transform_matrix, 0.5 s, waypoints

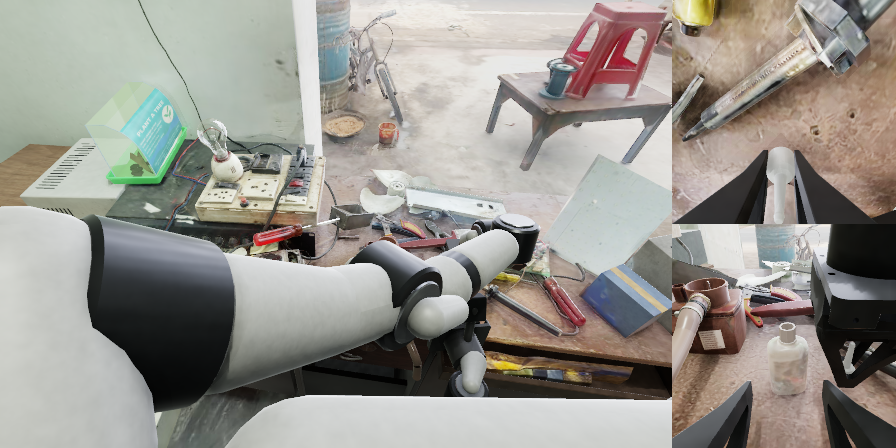R 429 -150 46, 99 10 -14, 10 -99 -1, 46. L 483 -196 23, 2 1 -100, -100 -5 -2, 16. Base. Camera 64 61 621, 71 0 -71, 1 -100 1
right matrix: 0.137 0.102 0.985 0.429 0.009 -0.995 0.102 -0.150 0.991 -0.005 -0.137 0.046; gripper: 0.046
left matrix: 0.050 -0.999 0.020 0.483 -0.999 -0.049 0.014 -0.196 -0.013 -0.020 -1.000 0.023; gripper: 0.016
base: 0.000 0.000 0.000

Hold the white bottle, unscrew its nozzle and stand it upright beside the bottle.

right matrix: 0.129 0.102 0.986 0.429 0.009 -0.995 0.102 -0.151 0.992 -0.005 -0.129 0.045; gripper: 0.047
left matrix: 0.052 -0.999 0.005 0.481 -0.999 -0.052 0.004 -0.200 -0.004 -0.005 -1.000 0.019; gripper: 0.030
